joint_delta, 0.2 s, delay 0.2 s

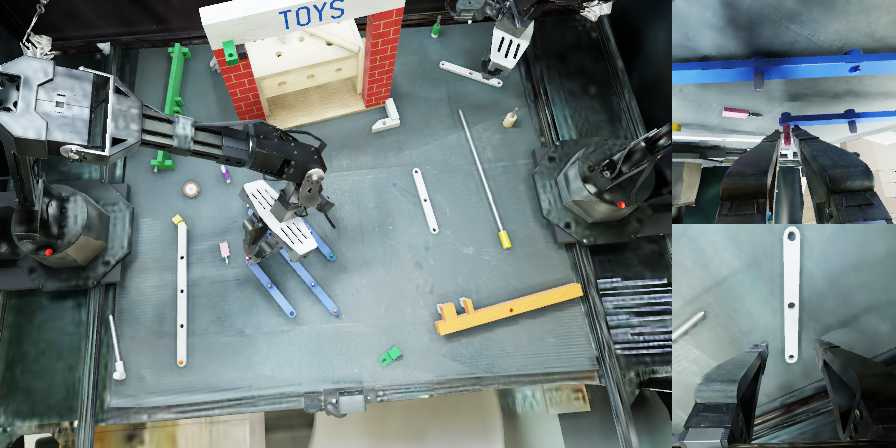R joints -67 -1 42 10 42 -45, 271 -328 43, 8 15 -99, 89 -46 0, 39. L joints 1 29 7 -21 87 -28, -73 152 41, -36 51 -78, -81 -58 0, 6. Camera -290 14 818, 32 -2 -95, -8 -100 -1

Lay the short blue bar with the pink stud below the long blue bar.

R500500500500500500501 L499504499501492501494
